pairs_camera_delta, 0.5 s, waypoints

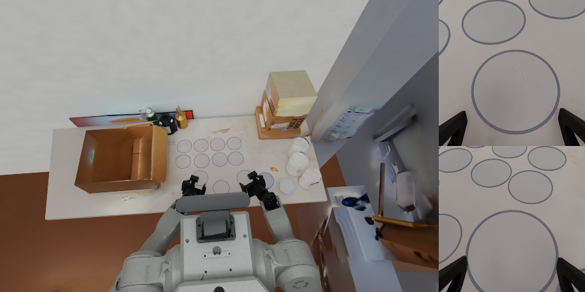R 156 191 1276, -40 -34 85, 88 -42 24, 87. L -129 217 1340, 25 -39 89, 95 29 -13, 87. Camera 1302, -1 -46 -89

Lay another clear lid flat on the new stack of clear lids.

R: position x=+0 y=+0 z=+0 grip=-4 | L: position x=+6 y=-14 z=+10 rotation rx=+0.1 ry=+0.3 rz=+0.0 grip=+2
